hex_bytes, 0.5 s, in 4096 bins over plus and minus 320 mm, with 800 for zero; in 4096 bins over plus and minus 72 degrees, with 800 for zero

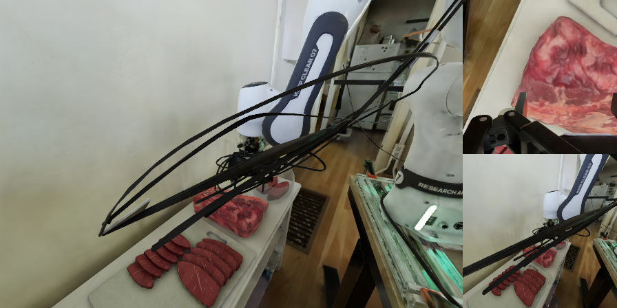R 64 373 530, 1 100 7, -100 1 8, 88. Camera 523, 0 41 91, 100 -1 0

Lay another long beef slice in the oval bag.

B00A017A78947C84E800C
